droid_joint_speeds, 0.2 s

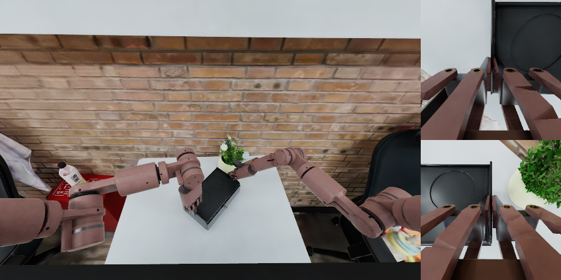R joints -61 88 78 -61 33 55 -33, 575 -96 113, 38 43 -82, 76 -65 1, 4. L joints -127 -115 143 -55 -21 87 -121, 398 66 110, -3 -1 -100, 77 -64 -2, 4. Torso joints 243. Base. Camera 58 1 839, 72 0 -69, -1 -100 0

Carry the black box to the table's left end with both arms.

[0.00, 0.00, 0.00, 0.00, 0.00, 0.00, 0.00, 1.00, 0.00, 0.00, 0.00, 0.00, 0.00, 0.00, 0.00, 1.00, 0.000, 0.003, 0.003, 0.10]
